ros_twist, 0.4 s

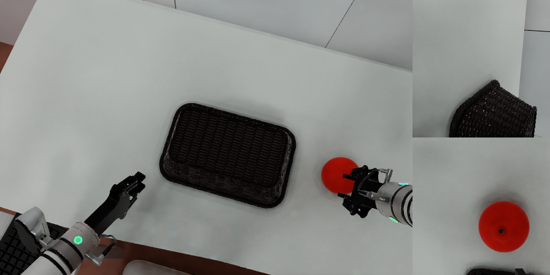R 353 -216 153, 25 23 -94, -97 0 -26, 30. L 254 175 112, 84 -31 -44, 46 0 89, 24. Camera 154 4 914, 27 8 -96, 28 -96 0

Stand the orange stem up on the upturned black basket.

right_twist: {linear: {x: 0.096, y: -0.016, z: -0.024}, angular: {x: -0.10, y: 0.52, z: -0.05}}
right_gripper: {position: 0.030}
left_twist: {linear: {x: 0.000, y: 0.000, z: -0.002}, angular: {x: 0.00, y: 0.00, z: 0.00}}
left_gripper: {position: 0.023}
